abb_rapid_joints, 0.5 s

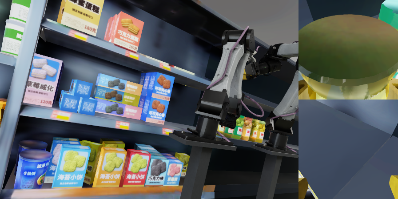R joints -31 63 76 -77 -61 -60, 239 -187 336, 63 64 -44, 71 -71 -2, 94. L joints -65 108 29 59 -29 -10, 241 -131 68, 77 -55 -31, -58 -81 -1, 62. Camera -401 646 91, 88 -47 1, -46 -86 23
T_ROB_R: MoveAbsJ [-31.0,63.0,76.0,-77.4,-61.2,-60.3], vmax, fine, tool0;
T_ROB_R: g_MoveTo 94.0;
T_ROB_L: MoveAbsJ [-65.4,108.5,28.6,59.0,-28.6,-9.6], vmax, fine, tool0;
T_ROB_L: g_MoveTo 62.0;

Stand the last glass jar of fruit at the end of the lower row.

T_ROB_R: g_MoveTo 94.4;
T_ROB_L: MoveAbsJ [-66.2,108.4,26.6,53.2,-28.8,-10.3], vmax, fine, tool0;
T_ROB_L: g_MoveTo 73.6;
